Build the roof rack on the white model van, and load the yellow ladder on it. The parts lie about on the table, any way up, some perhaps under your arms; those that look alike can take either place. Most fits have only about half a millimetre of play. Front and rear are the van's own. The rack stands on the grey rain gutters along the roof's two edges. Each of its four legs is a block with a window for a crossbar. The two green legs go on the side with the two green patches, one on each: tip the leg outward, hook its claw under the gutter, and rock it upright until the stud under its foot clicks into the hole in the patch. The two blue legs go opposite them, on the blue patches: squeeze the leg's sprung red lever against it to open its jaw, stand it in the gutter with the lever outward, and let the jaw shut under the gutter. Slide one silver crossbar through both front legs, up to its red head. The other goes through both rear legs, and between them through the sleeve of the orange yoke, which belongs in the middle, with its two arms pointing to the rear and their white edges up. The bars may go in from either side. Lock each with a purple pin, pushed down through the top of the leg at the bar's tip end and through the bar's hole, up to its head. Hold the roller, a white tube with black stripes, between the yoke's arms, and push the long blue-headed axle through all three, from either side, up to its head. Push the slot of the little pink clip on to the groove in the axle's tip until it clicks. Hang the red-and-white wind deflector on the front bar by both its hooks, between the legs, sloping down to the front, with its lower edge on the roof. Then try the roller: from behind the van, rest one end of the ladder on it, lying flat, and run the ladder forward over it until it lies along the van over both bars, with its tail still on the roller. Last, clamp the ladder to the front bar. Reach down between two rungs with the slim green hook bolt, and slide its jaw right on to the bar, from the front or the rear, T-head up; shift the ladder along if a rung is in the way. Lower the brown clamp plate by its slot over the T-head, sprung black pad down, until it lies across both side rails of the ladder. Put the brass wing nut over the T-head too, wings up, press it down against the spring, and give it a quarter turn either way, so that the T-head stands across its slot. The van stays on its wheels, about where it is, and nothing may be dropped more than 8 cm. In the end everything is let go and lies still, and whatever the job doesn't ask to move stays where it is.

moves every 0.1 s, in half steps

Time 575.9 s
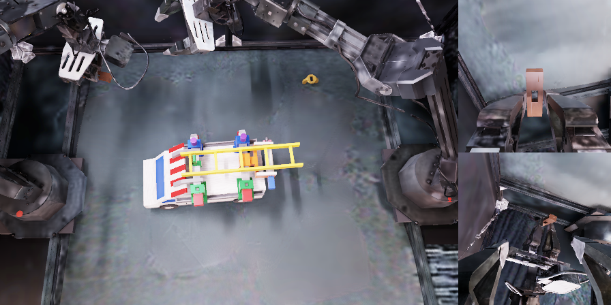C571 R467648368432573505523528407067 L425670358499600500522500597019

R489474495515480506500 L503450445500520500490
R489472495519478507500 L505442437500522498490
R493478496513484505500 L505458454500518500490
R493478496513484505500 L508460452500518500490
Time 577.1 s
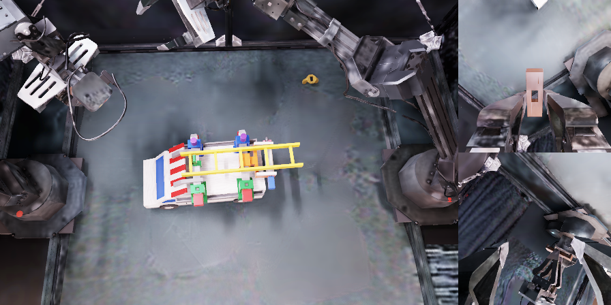C571 R462638365425566500548553430067 L430648331499600500558501582019

R493474496518482509500 L534458453500526498490
R493470496520480509500 L541456444502530499490
R493472494522478510500 L549460444502532499490
R496474491522476510500 L555462445500532498490
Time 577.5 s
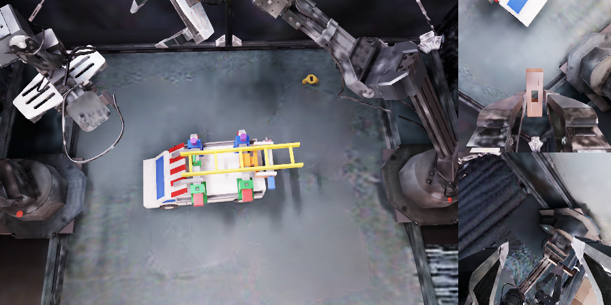C571 R461635363423563497554563444067 L436642321499600500572500570019

R498476491520478509500 L551470453500530500490
R502480490519478505500 L558478457500528500490
R505484487521476505500 L568482457500530500490
R507486487519476505500 L566486459500530498490
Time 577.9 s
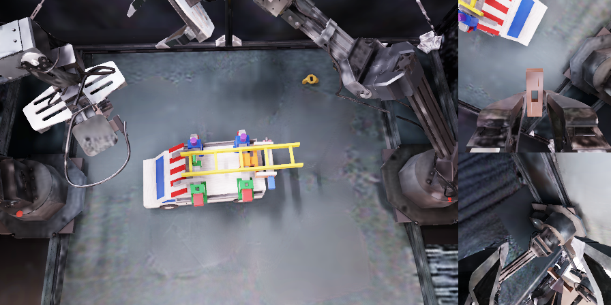C571 R461634360422562493559570460067 L445639313499600501583501555019

R509484488519478505500 L571492462500530500490
R512480486519476505500 L578498466500530500490
R514478487519476505500 L580500468500530500490
R514472487519478507500 L581504471500530498490
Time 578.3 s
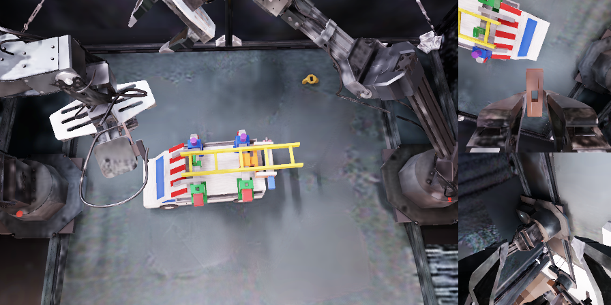C571 R462635357423563488564574477067 L457639308498600501592502539019

R513468489519478507500 L585508474500530498490
R513470489519478507500 L588512476500530498490
R510474494515484508500 L564508481500520498490
R507486496513484505500 L563512487499518498490
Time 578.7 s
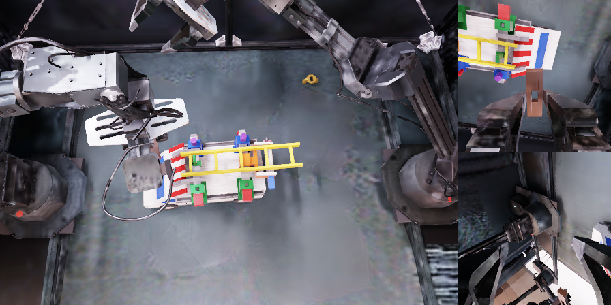C571 R463633355423562485564576491067 L468641304498600501597502526019

R510486492515480506500 L573516489499520496490
R512484493519478507500 L583522488500524498490
R507490496513484505500 L563514487501518496490
R509488496513484505500 L546532491501512496490
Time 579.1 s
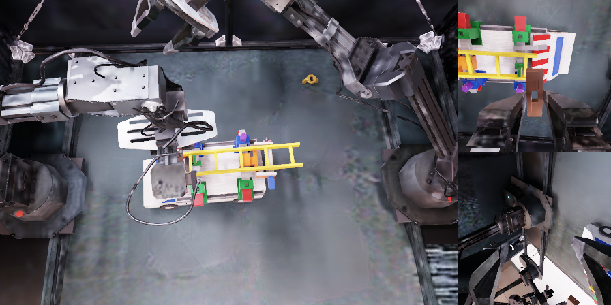C571 R465632352424563480563578506067 L480646303498600501599502514019

R510488494515480508500 L539550493499510496490
R510488492518478509500 L538570495500510498490
R509492498511486507500 L526552496500506500490
R512486495515480508500 L512526495
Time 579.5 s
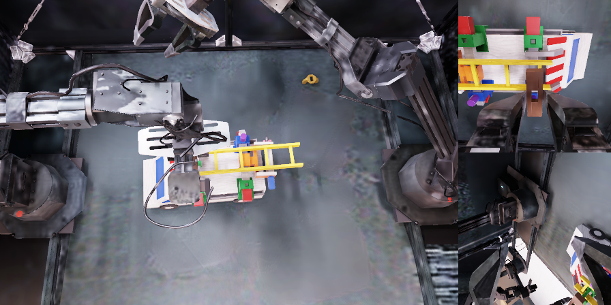C571 R465634350426563476559578520067 L485655303500600501599500510019

R515480489522472512500 L503506495
R516478485525466514500 L501502496
R516484483525464514500 L501502494
R518486484523464514500 L501502494
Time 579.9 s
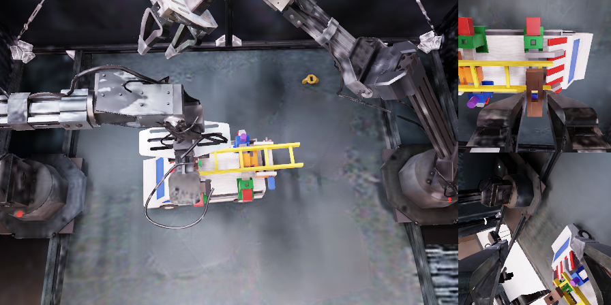C571 R467634347428562470547577543067 L485655303500600501600500510019

R518484484523464514500 L501500496
R518490486523464514500
R516494485523464516500
R513498489522464518500
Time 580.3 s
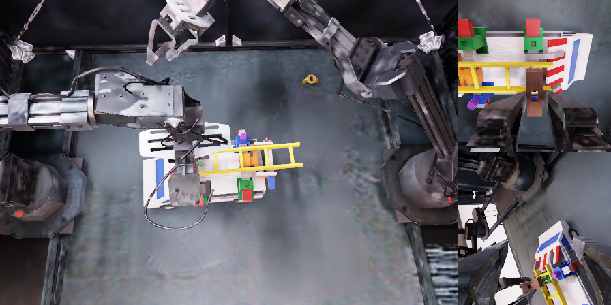C571 R469633343431561462529572563067 L485656303500600501600500509019

R515500487521464515500
R515500487520464517500
R513500489520464517500
R513504489520464519500
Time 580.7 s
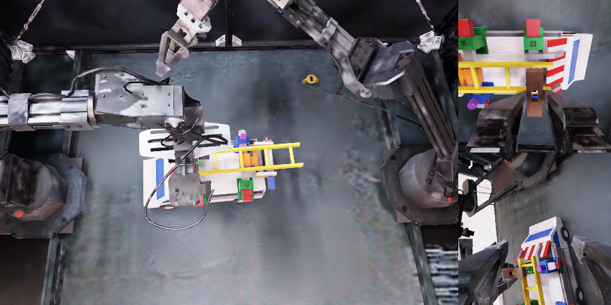C571 R472635339435560455505564577067 L485656303500600501600500509019

R513506489518464519500
R513504491518464521500
R513506489516464520500
R513506491518464521500
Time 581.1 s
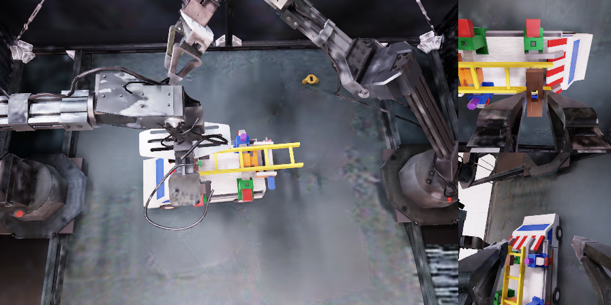C571 R474637336439559447480553582067 L485656302500600501600500509019

R511508490515464522500
R510508492515464524500
R510506492515466524500
R512506493513466524500
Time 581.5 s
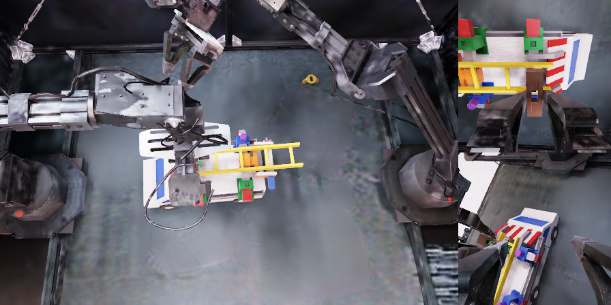C571 R475639334445557440455540580067 L485656302500600501600500509019

R515510489513464524500
R522516485509462523500
R528518480505460522500
R534510478501460521500
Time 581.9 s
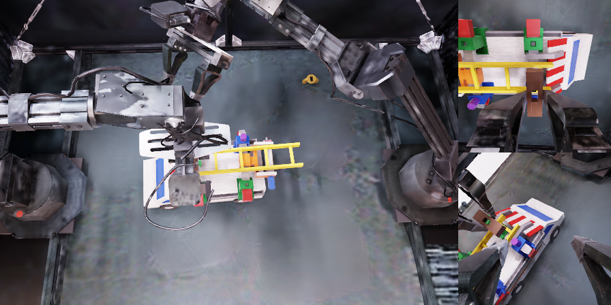C571 R479645330454555430432528567067 L485656302500600501600500509019

R537502474501462523500
R539498477500462527500
R536498478499464529500
R534498480497466528500
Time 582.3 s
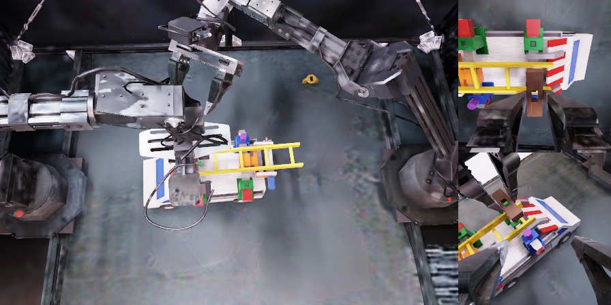C571 R484648326463550422416518551067 L485656302500600501600500509019

R529498484496472526500
R524494487495478521500
R519490490494484517500
R516490494494488515500
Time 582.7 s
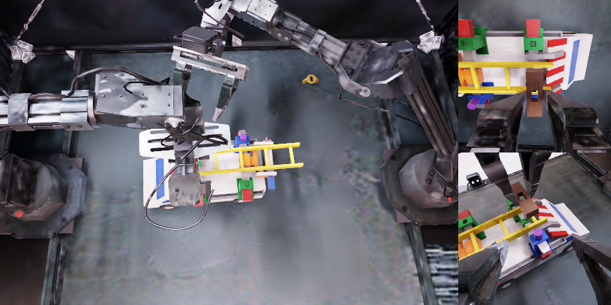C571 R487651323470544415407507536067 L485656302500600501600500509019

R514488495495490513500
R513490497495490511500
R513488497495492511500
R513492499495492511500
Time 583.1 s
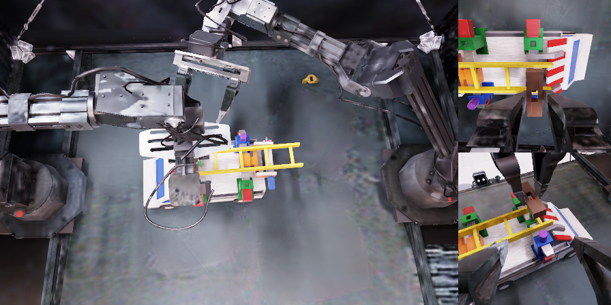C571 R489652322473541413405502530067 L485656302500600501600500509019

R513492499495492511500
R511488499496494507500
R508488502
R505488503
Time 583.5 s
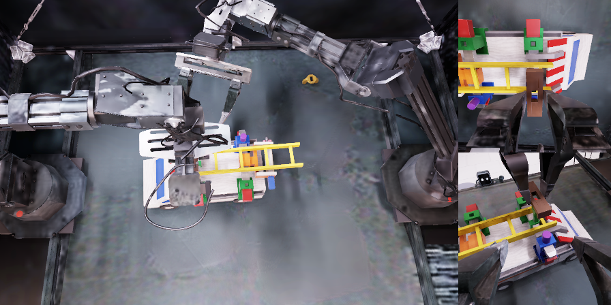C571 R490652321475539412404500527067 L485656302500600501600500509019

R503488503
R503488503
R503486503
R503490505
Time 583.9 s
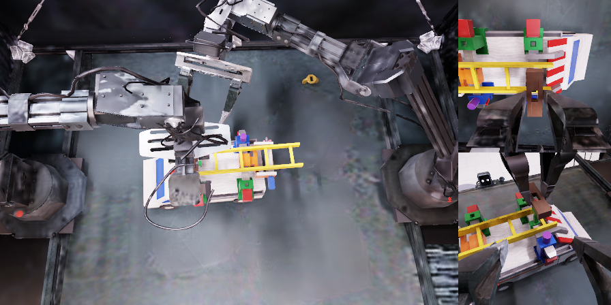C571 R490652321475538411404500527067 L485656302500600501600500509019

R501490502
R501492502
R500494498
hold
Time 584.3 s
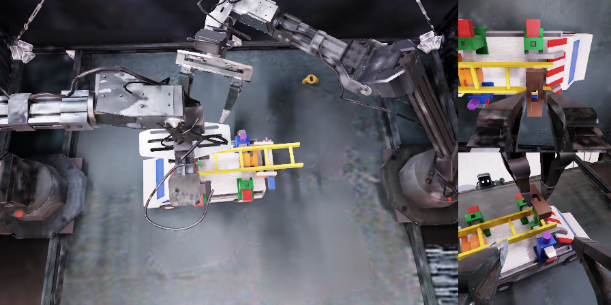C571 R490651322475538411404499527067 L485656302500600501600500509019

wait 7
L501504502
L501508504502500500490
L503512505
L501510502503500503490
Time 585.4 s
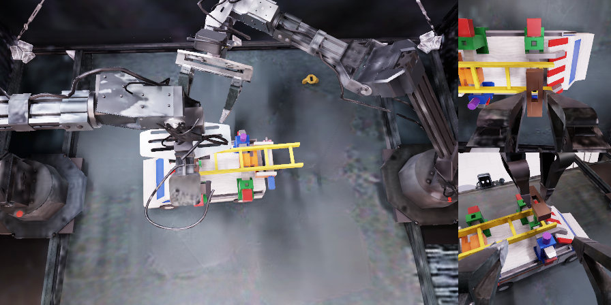C571 R490651322474538411404499527067 L485656303500600501600500509019

L501514502
L501518502
L502518500
L500520500
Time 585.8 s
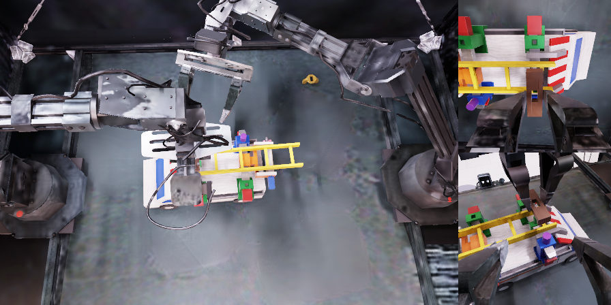C571 R490651322474538411404499527067 L486657303500600502600500509019

L500520500
L500522500
L500520500
L500520500
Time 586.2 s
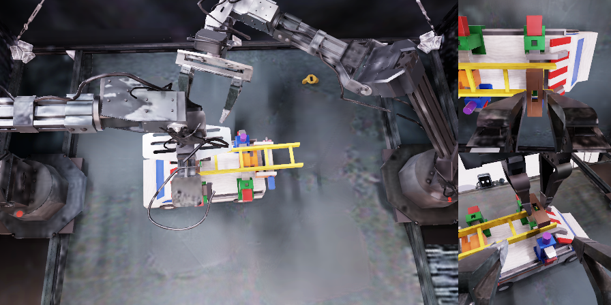C571 R490651322474538411404499527067 L486660303500600502600500509019

L500522500
L500522500
L500520500
L500520500
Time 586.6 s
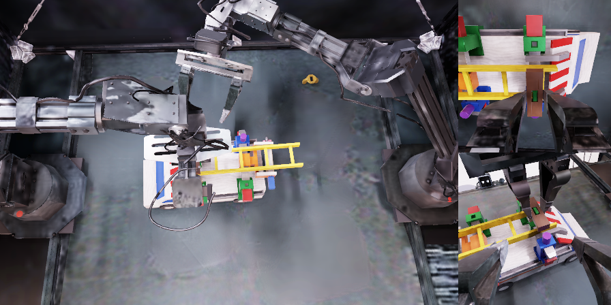C571 R490651322474538411404499527067 L486661303500600502600500509019

L500520500
L500522500
L500520500
L500516500
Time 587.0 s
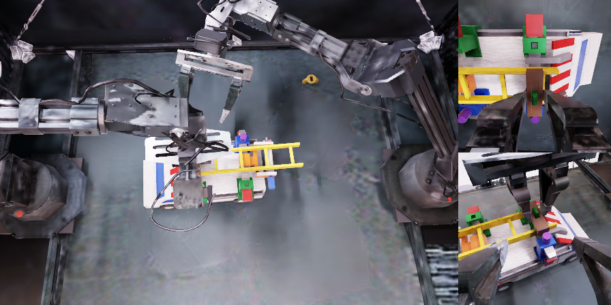C571 R490651322474538411404499527067 L486664303500600502600500509019

L500510500
L500508500
L500508500
L500508500
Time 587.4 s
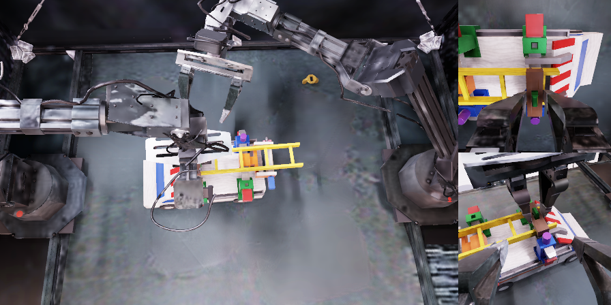C571 R490651322474538411404499527067 L486665303499600502600501509019

L498506500
hold
hold
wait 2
L500500500500500500514
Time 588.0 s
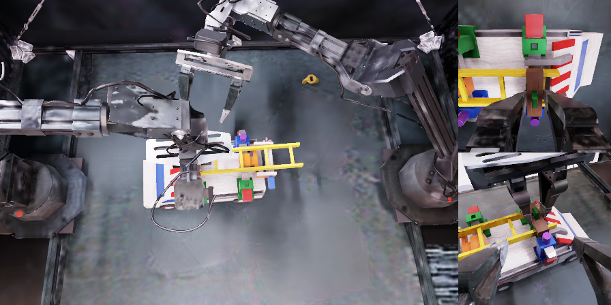C571 R490651322474538411404499527067 L486665303499600502600501509020

L500500500500500500510
L500500500500500500507
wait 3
L500490500
L500484500
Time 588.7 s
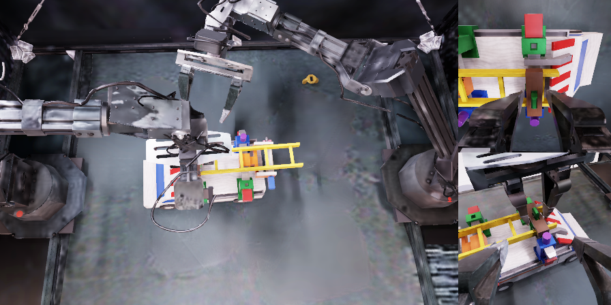C571 R490651322474538411404499527067 L485665303499600503600501509028

L500454500
L505424497
L506436499
L505460497
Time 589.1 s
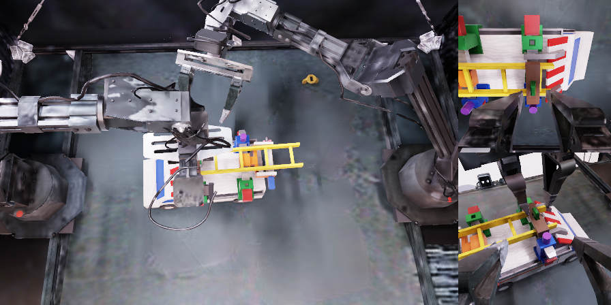C571 R490651322474538411404499527067 L485659303496600502599504509028

L504474499
L504478499
L504478499
L505480497499500494500
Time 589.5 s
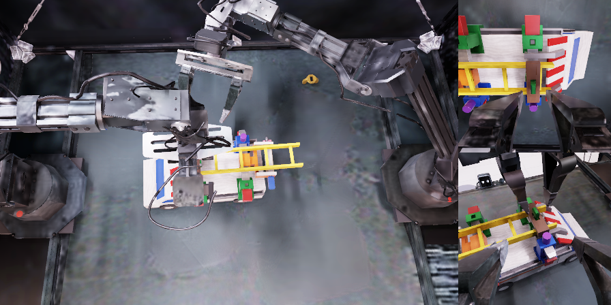C571 R490651322474538411404499527067 L485658303497600502600503509028

L504484499
L502490499
L500494498
hold
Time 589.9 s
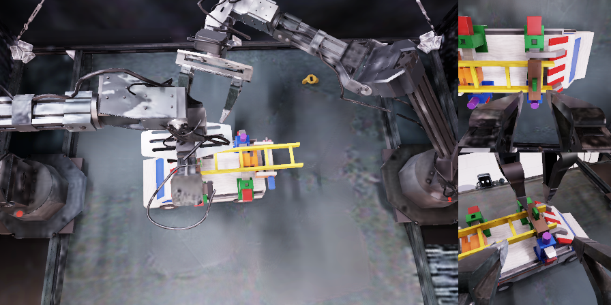C571 R490651322474538411404499527067 L486656303499600502600501509028

hold
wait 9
L494476501500500498500
L490448500499500494500
L462424497500500484500
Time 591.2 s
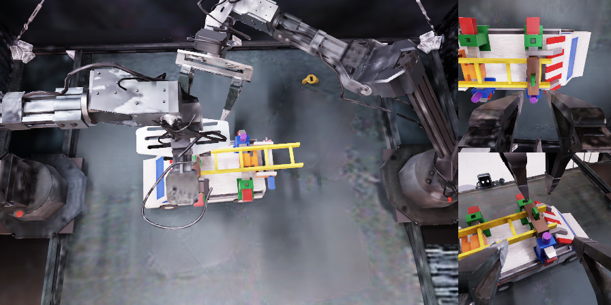C571 R490651322474538411404499527067 L485652303500600502600500509028

L436416492500500473500
L416418492502502466500
L410428490502502466500
L408434488502502466500
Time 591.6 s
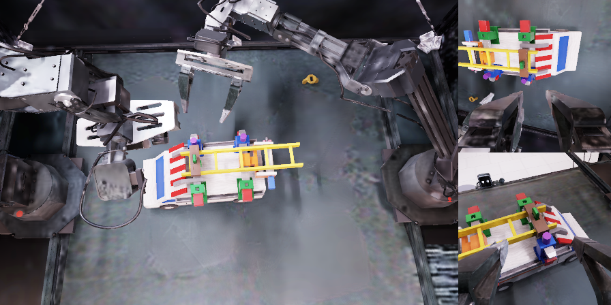C571 R490651322474538411404499527067 L470633301525597503596475509028

L410438488502502466500
L412438489502502466500
L414438489502502467500
L417442488502502467500
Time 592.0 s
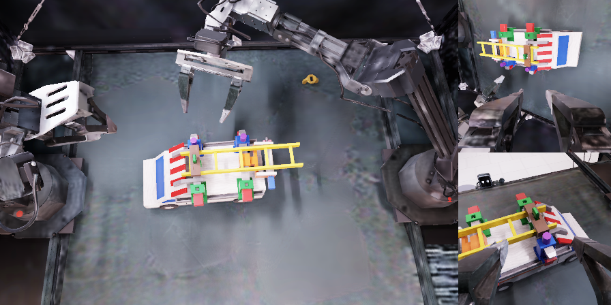C571 R490651322474538411404499527067 L456619300546589504588454507028

L418444488501502469500
L452472494502502484500
L486502499
L508522502500498508500
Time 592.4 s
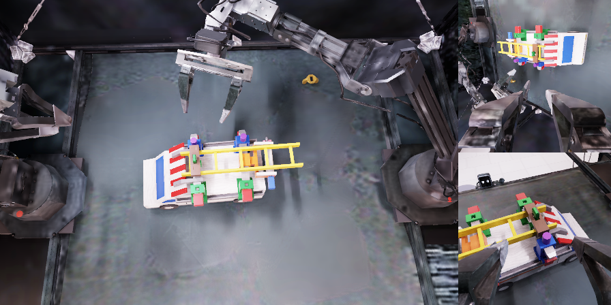C571 R490651322474538411404499527067 L444609298561579504579439505028

L514524501500498510500
L514524503500498510500
L516524504500498510500
L512520503500498508500
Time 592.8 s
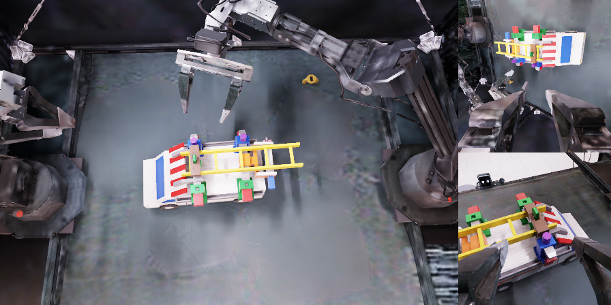C571 R490651322474538411404499527067 L445610298559580504580441505028

L508512502
L504506501
hold
hold
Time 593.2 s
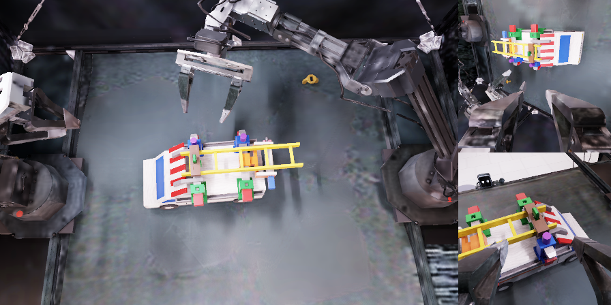C571 R490651322474538411404499527067 L445612298557582505582442506028

hold
hold
R510480509502506499475
R520464517505510495475
R541480533509518488486
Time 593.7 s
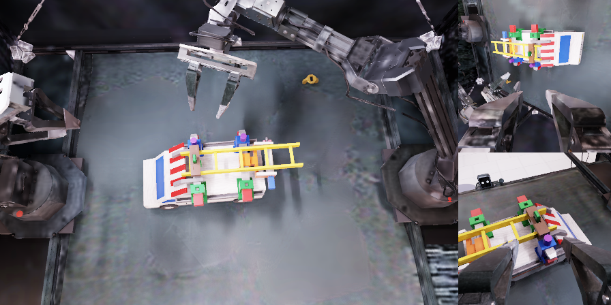C571 R491647322473540412404498529045 L445612298557582505582442506028

R556512547513526482500
R557528545511526482500
R559536543511526482500
R562542542511526480500
